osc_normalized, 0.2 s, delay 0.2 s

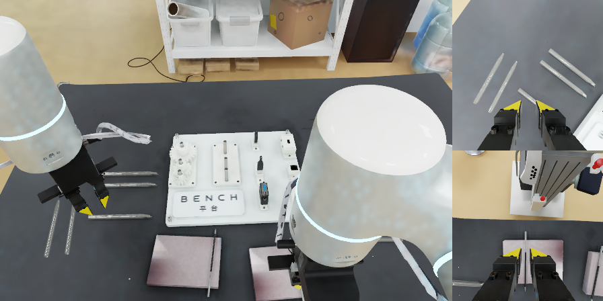R 365 -102 54, 0 0 -100, -6 100 0, 13. L 514 283 55, 0 0 -100, 60 -80 0, 23. Camera 182 24 592, 66 0 -75, -1 -100 -1

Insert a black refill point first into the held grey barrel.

[0.000, 0.000, 0.000, 0.000, 0.000, 0.000, 0.66, -0.015, 0.017, -0.001, 0.001, 0.002, -0.617, 0.47]
